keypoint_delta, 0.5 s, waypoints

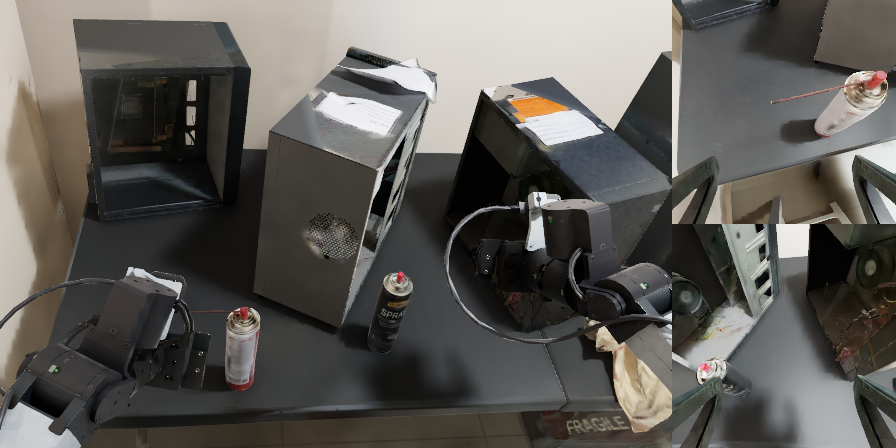R 345 570 581, -10 58 81, 99 1 11, 98. L -133 664 443, 8 69 72, 99 -1 -10, 98. Camera 862, 10 68 73, 99 -15 0

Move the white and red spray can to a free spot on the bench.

L537545479495459538494460527
